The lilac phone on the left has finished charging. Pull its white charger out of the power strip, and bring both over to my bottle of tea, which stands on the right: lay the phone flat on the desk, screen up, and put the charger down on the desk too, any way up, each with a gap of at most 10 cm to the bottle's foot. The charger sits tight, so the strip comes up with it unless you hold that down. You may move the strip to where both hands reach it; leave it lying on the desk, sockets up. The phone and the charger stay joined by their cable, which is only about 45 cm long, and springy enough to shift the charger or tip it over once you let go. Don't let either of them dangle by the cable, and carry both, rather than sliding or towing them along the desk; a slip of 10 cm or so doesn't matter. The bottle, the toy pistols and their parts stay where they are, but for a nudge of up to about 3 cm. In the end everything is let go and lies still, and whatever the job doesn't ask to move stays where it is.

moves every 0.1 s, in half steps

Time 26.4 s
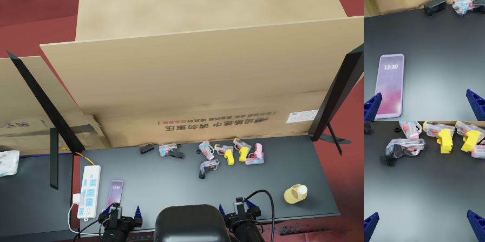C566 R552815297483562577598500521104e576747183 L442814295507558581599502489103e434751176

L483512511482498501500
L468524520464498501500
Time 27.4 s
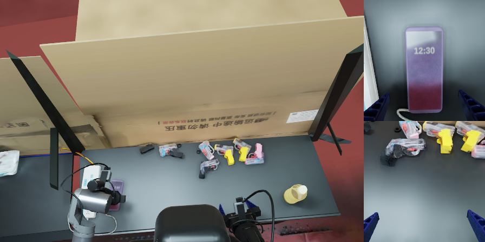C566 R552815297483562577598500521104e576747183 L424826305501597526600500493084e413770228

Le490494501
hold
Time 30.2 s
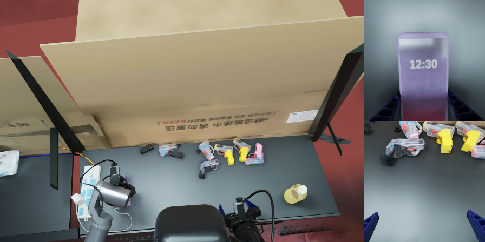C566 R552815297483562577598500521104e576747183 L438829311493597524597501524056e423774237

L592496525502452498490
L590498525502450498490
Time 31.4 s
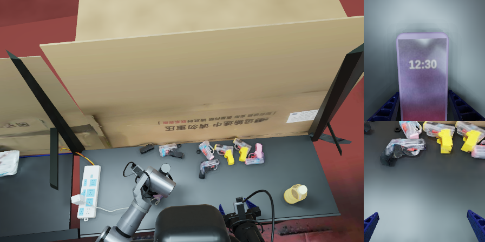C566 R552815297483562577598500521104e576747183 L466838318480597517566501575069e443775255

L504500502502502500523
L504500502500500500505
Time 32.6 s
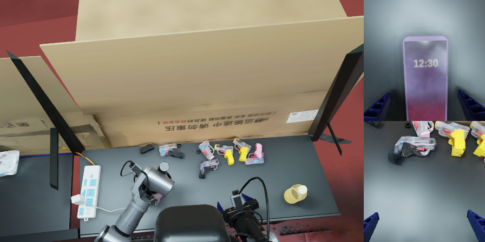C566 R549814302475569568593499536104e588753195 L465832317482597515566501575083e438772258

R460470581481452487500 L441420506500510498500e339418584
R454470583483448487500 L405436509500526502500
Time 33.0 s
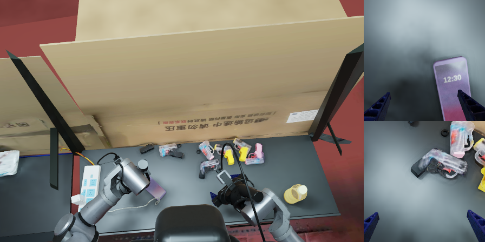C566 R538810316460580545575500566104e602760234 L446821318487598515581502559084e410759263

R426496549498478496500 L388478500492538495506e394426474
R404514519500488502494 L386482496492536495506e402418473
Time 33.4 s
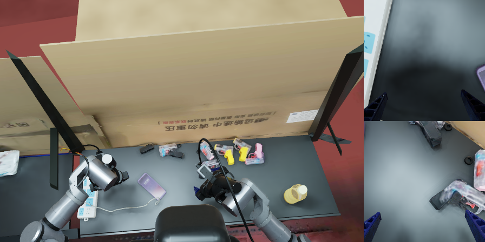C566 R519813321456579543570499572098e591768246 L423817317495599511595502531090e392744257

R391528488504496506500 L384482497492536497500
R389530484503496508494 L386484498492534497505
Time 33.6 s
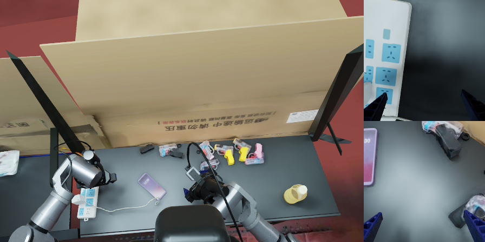C566 R508816320454577544569500572095e583771246 L412815317498600509599501517092e388739254

R391528488506498506500 L394486496492532497505
R391530484504496506494 L418488498494522500500
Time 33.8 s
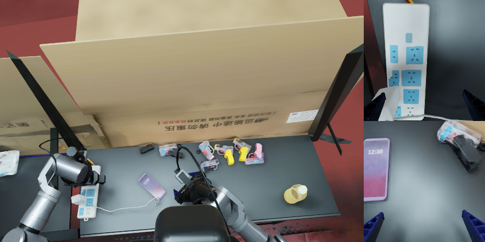C566 R496819318452575546568500573091e576774245 L402814316499600506600500505095e386735253

R389528486504496506500 L442492498496514500500
R395530488504498504495 L472496500498508500500
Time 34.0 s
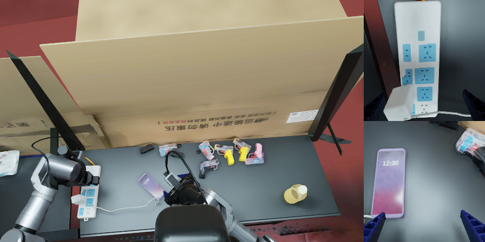C566 R485821317450573547568500573088e568776246 L397813316500600505600500501095e385733253

R395528486504496504500e446504524 L488496501
R421522488502496504500e469498534
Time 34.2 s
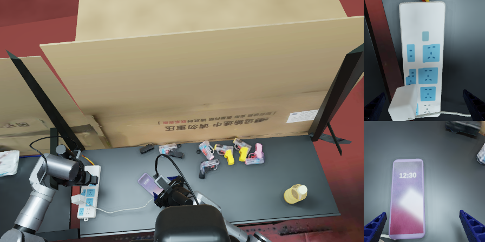C566 R475824316448572547567501574086e563777247 L396813316500600505600500501095e385733253

R444516494504496502500
R472510498
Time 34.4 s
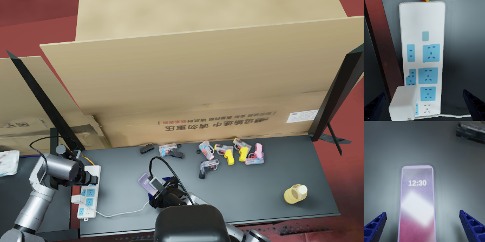C566 R470825316447571547567500575086e561777249 L396813316500600505600500501095e385733253

R490504495e499498510
Re503498510
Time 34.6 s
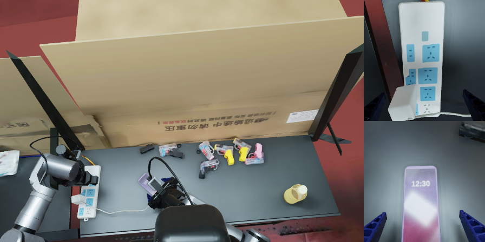C566 R470826315447571547567500574086e560777250 L396813316500600505600500501095e385733253

hold
hold
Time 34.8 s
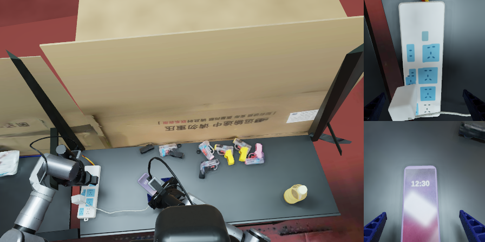C566 R470826315447571547567500574086e561777250 L396813316500600505600500501095e385733253

hold
R492514503 L500528504
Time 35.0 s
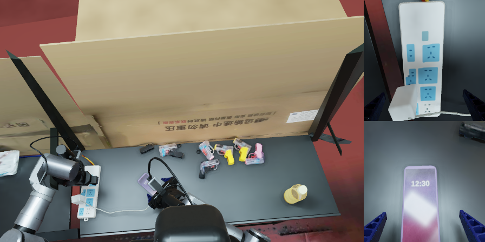C566 R469826316447571547567500575086e560777250 L396814316499600505600501500095e385734253

R485530507 L497556508
R483540507 L501580508
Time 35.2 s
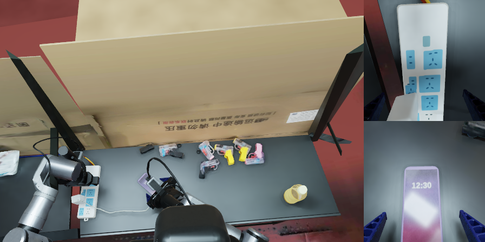C566 R468829316447570547567500575086e559776251 L396820317499600505600501500095e387737254

R483540507500502498500e494494532 L497588512
R490530505e501492538 L500576506
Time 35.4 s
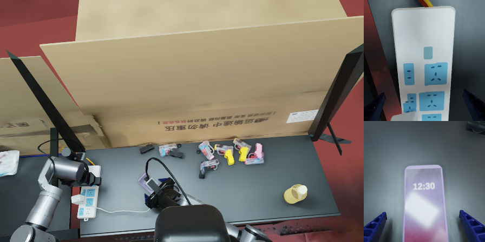C566 R466833317447571548568501574086e558776253 L396829319500600505600500500095e390741256

R496522504 L498556504
R500518502 L498536504
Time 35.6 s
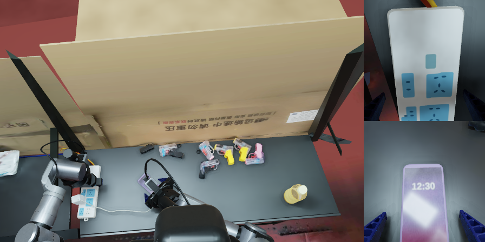C566 R466835317448571548567500574086e558776255 L395834319500600505600500500095e392744257

R500518500 L500528500
R498510500500500500460e507494519 L500514500500502500460
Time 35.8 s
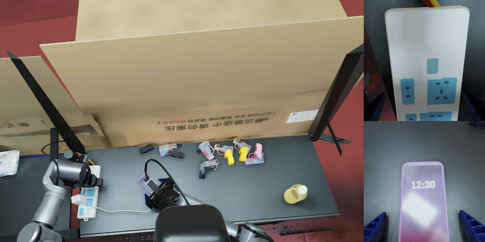C566 R465836317448571548567500574079e558775255 L395836319500600505600500500088e392745257

R500504500498500500460e509494519 L502506500500502500460
R502500502500498500460 L502502502500500500460
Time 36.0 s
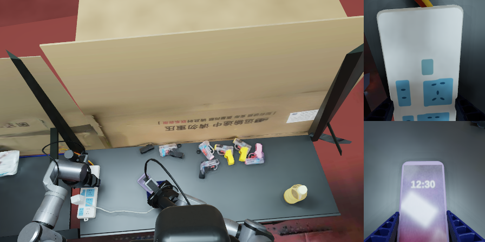C566 R465837317447571547567500574056e559775257 L395837319500600505600500499068e392745257

R502500500500500500460 L500502500500500500460
R502500500500500500460 L502502500500500500460
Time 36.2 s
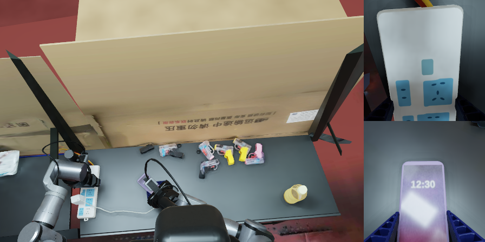C566 R465837317447571547567500574056e559775257 L395837319500600505600500500068e393745257

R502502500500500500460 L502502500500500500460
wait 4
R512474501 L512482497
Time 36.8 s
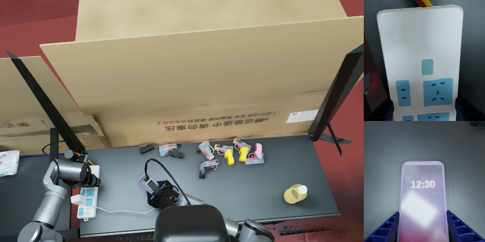C566 R466836317448571547567500574056e560775257 L396836319500600505600500500068e392744257

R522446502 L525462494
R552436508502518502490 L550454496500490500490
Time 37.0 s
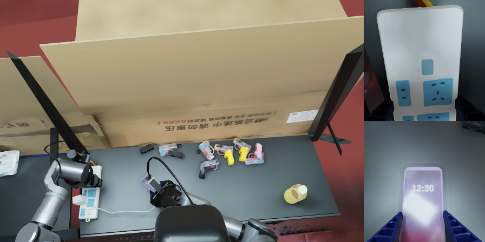C566 R470830318449571549569500572039e563775256 L399832318499600504600501502068e391744256

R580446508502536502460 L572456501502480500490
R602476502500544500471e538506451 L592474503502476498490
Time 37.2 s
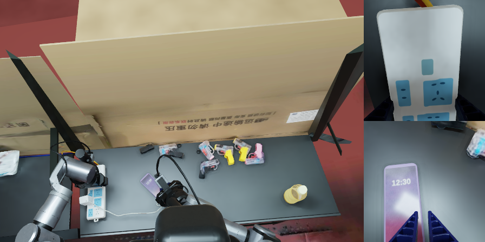C566 R480826319457571556579500561007e567775251 L408829318499600504599501511068e392744257

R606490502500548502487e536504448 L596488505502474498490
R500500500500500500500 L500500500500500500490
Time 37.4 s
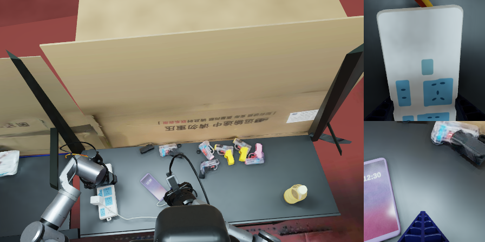C566 R488826319464571560586500552000e569776248 L415829318500600505599499516068e394746258

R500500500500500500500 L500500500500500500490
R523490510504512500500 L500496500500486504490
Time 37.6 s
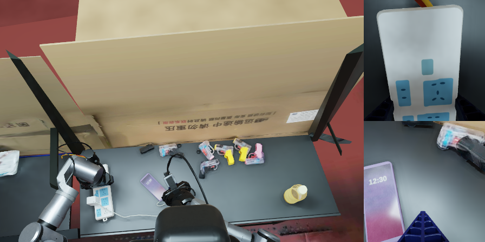C566 R488826320464570562586499551000e569776249 L413829317498600504598501519068e393746257

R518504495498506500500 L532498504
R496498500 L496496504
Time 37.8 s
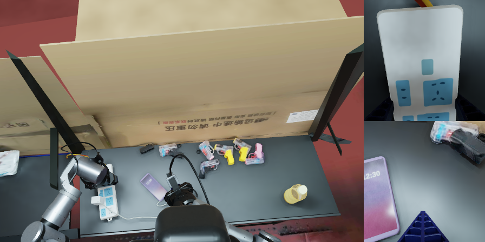C566 R490826319465571562587499550000e570776248 L416829318499600505598500519068e394747258

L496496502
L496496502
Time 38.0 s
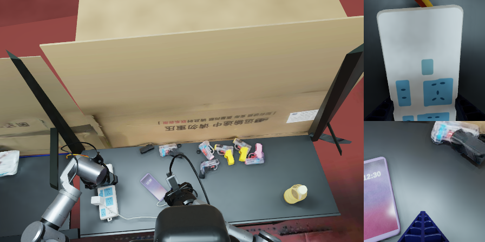C566 R489826319465571562587499550000e570776248 L416829318499600505598500519068e394747258

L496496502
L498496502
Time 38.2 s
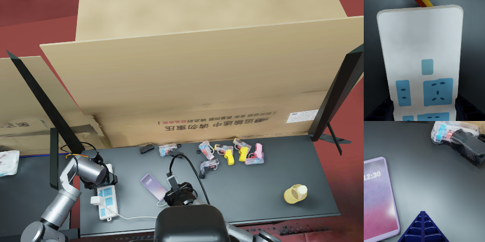C566 R489826319465571562587500550000e570776248 L415829318499600505598500519068e394746258

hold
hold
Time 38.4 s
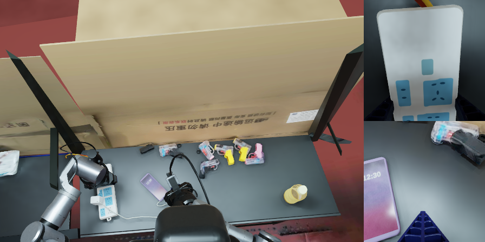C566 R489826319465571562587500550000e570776248 L415829318499600505598500519068e394746258

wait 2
R484502499500494500540
R468504496500488500540
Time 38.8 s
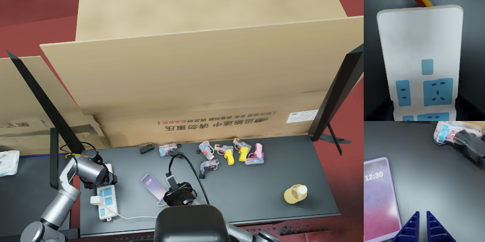C566 R487826319463571561586500552020e569776249 L415829318499600505598500519068e394746258

R451504490500480500540
R439508487500476500540
